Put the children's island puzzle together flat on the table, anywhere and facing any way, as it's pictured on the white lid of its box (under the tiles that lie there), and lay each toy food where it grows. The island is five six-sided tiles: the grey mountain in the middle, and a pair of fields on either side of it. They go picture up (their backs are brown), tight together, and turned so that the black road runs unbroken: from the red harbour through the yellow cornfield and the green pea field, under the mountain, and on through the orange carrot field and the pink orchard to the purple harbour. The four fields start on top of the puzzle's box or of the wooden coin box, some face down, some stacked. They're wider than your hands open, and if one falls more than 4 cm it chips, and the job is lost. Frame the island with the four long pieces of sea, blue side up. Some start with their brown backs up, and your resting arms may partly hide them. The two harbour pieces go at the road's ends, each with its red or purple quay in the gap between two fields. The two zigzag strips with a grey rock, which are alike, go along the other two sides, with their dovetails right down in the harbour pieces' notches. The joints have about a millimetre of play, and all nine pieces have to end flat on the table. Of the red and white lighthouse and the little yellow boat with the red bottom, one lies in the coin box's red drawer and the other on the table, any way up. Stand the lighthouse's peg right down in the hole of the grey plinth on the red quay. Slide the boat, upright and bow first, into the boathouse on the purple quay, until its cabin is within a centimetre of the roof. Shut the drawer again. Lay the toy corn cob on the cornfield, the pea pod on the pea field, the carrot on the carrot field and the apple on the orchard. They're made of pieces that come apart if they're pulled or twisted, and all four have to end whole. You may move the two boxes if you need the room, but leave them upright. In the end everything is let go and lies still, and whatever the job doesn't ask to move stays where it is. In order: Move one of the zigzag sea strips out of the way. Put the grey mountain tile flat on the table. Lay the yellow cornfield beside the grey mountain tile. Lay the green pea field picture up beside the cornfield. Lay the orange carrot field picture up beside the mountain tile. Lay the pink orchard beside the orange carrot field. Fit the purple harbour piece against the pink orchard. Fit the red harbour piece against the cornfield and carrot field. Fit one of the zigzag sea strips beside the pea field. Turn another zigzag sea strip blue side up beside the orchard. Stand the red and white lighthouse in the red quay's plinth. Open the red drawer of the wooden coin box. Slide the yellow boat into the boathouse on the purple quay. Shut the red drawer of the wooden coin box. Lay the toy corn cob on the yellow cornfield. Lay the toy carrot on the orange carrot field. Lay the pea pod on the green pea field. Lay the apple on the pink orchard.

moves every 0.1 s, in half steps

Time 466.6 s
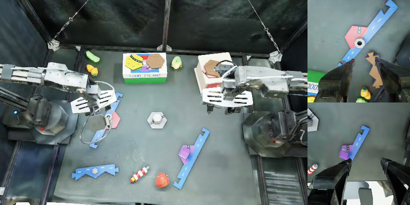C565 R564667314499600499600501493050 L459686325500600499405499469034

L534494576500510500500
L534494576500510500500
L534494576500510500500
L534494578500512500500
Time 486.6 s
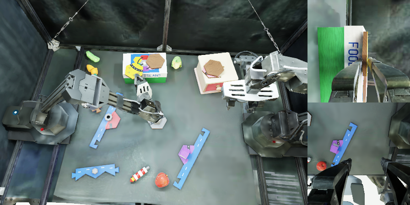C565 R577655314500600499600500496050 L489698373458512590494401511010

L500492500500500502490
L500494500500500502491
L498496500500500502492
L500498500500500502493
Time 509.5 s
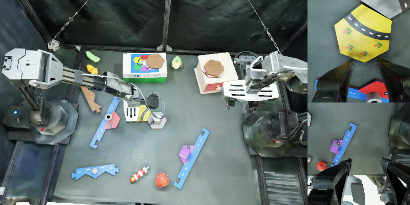C565 R577655314500600499600500496050 L483721335500600499503499400037

L486492499
L492484500
L492480500
L494478500
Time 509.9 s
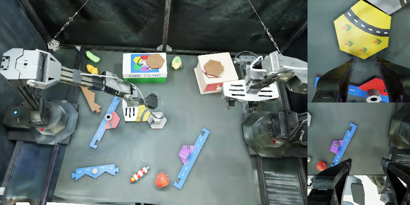C565 R577655314500600499600500496050 L482720335499600499503499400037

L500460506502506498500
L509442512502510498500
L528436529502524498500
L542442544500534498500
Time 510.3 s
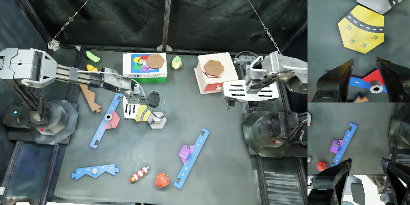C565 R577655314500600499600500496050 L485712336499600499492499400037

L547448556500538498500
L547456560500536498500
L545458560500538500500
L545460558500538500500
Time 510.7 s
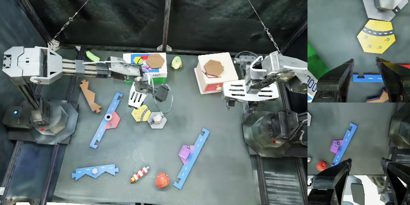C565 R577655314500600499600500496050 L494704345500600500467500406037

L545460558500538500500
L545460558500538500500
L545460558500538500500
L545458560500538500500
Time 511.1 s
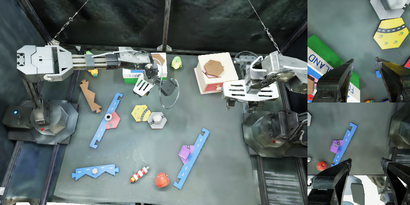C565 R577655314500600499600500496050 L503697354499600500443499418037

L543458562500538498500
L541458560500538498500
L539458562500538500500
L539456562500538500500
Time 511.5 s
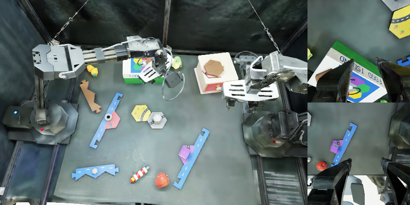C565 R577655314500600499600500496050 L511691363499600500424500435037

L534456566500538500500
L530456571500538498500
L518462579500538498500
L506466582500536498500
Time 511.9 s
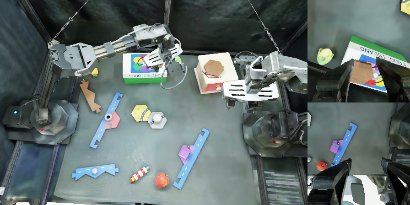C565 R577655314500600499600500496050 L517685374499600500410499457037

L492472579500534498496
L482478567500530498496
L479484557500524498500
L486488535500512498500
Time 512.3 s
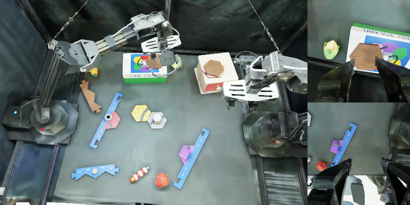C565 R577655314500600499600500496050 L515683384499600501403500474034

L485490529500510498500
L485490525500512498500
L483490529500512498500
L481490527500510500500
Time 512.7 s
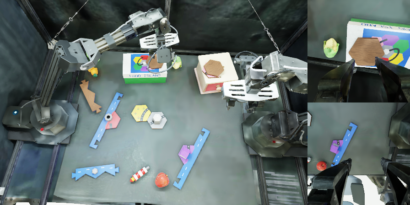C565 R577655314500600499600500496050 L514683388499600501402499482034

L483490525500508500500
L487490523500508498500
L487490523500508498500
L485492523500506498500
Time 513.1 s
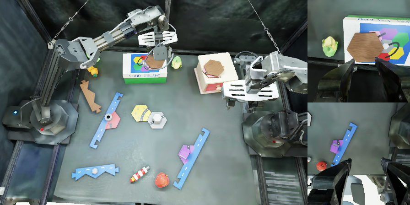C565 R577655314500600499600500496050 L513683390499600501401499487034

L487490519
L491492513
L492492506
L492492506
L494492504
L494492504
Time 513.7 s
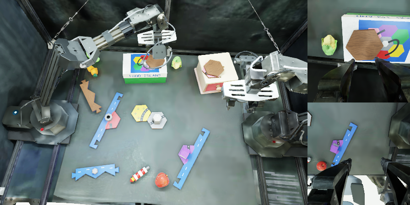C565 R577655314500600499600500496050 L512683391499600501401500488034

L494492504
L494492504
L496492502
L498490500
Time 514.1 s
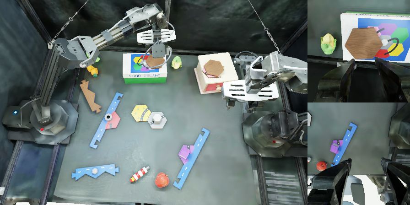C565 R577655314500600499600500496050 L511683392500600501401500488034

L500492498
L500492498
L500494498
L500496498
hold
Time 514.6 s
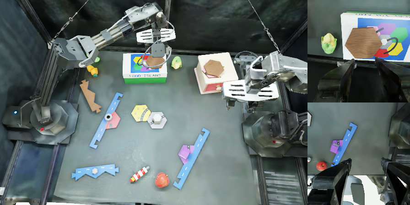C565 R577655314500600499600500496050 L511682392500600501401500488034

hold
hold
L497518522
L495538548
L495540548
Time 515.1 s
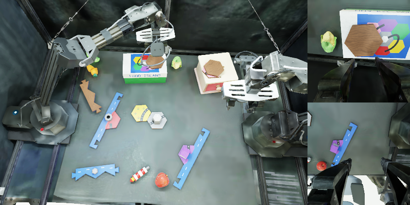C565 R577655314500600499600500496050 L511684395501600501401501489034

L495548552
L498548546
L498546542
L498540532
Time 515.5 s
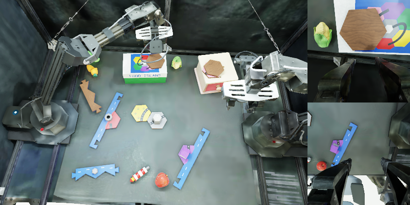C565 R577655314500600499600500496050 L510689402500600501401501488034

L499538524
L503538514
L502540508
L498542506
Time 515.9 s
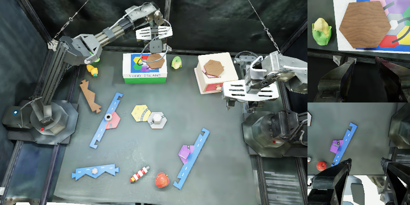C565 R577655314500600499600500496050 L510692405502600502401502488034

L496542506
L496542506496500504500
L496536506
L496534504
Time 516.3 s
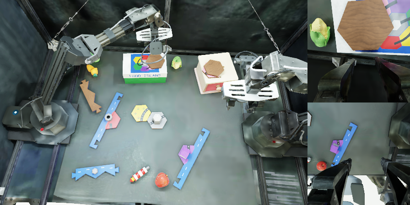C565 R577655314500600499600500496050 L510694405502600502401502489034

L496534502
L496532502
L496528502
L496526502
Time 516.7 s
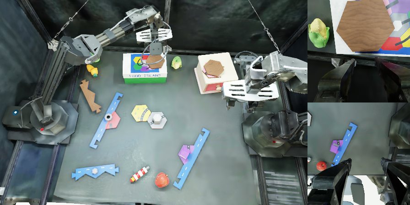C565 R577655314500600499600500496050 L510696405501600501401501489034

L496524502
L496518502
L498512502
L500506500
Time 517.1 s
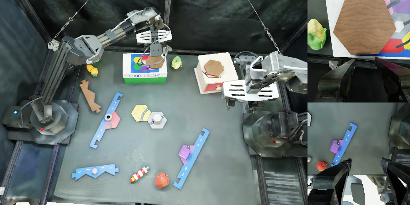C565 R577655314500600499600500496050 L510698405500600500401500488034

hold
hold
hold
L502498492
L503498484
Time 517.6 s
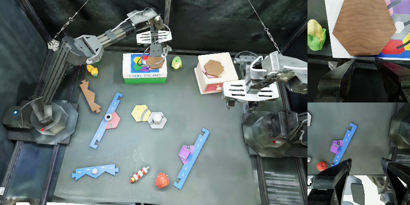C565 R577655314500600499600500496050 L510699405500600500401500488034

L504496470
L504498458
L507498446
L509496443
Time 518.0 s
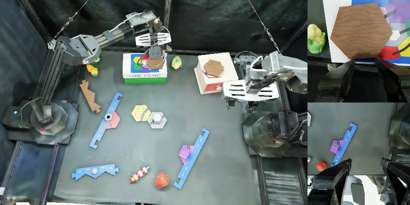C565 R577655314500600499600500496050 L509699402500600501401500487034

L511496449
L510498455
L510496459
L510496461
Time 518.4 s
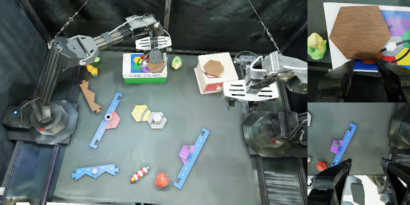C565 R577655314500600499600500496050 L509699397500600501401500487034

L510496461
L510496463
L510498463
L510496465
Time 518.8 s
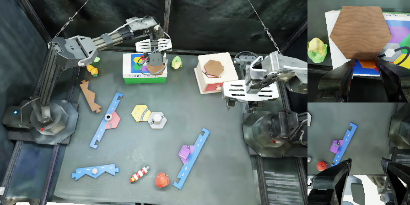C565 R577655314500600499600500496050 L509699394500600501401500487034

L509498472
L509498476
L509498480
L509498480
L509498480
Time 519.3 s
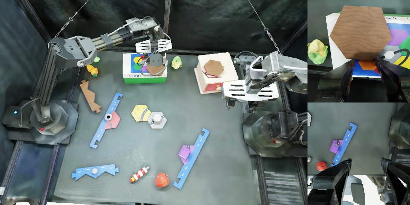C565 R577655314500600499600500496050 L509699393500600501401500487034

L509498480
L507496482
L503498490
L502498496
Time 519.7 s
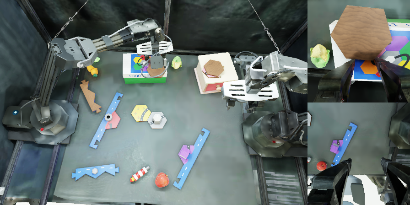C565 R577655314500600499600500496050 L510699391500600500401500488034

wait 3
L498498504
L498496508
L499496510
L499496514
L501488516
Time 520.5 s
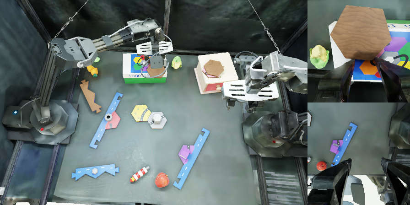C565 R577655314500600499600500496050 L510698390499600500401499488034

L501484516
L501482516
L501480514
L501462516504504502500
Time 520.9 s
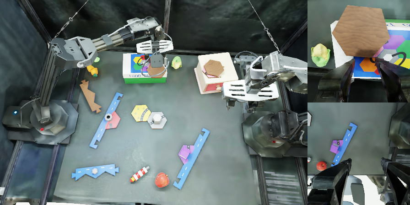C565 R577655314500600499600500496050 L510696390499600500401499488034

L501448516508508506500
L497430516515518511500
L499422512519528519500
L496418504521532521500
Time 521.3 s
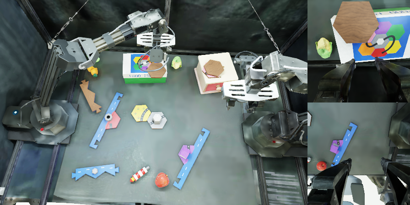C565 R577655314500600499600500496050 L510683391492599508400492500034

L490418499521532523500
L475430489523532523500
L465446480523532523500
L454454470523532521500
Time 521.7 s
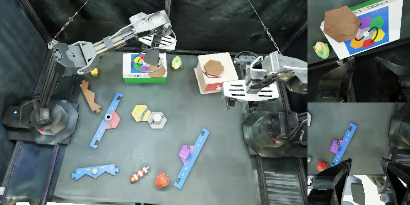C565 R577655314500600499600500496050 L506674387481596522405476519034

L450460463523532521500
L446472461525532521500
L444482459525532523500
L446486459523534523500
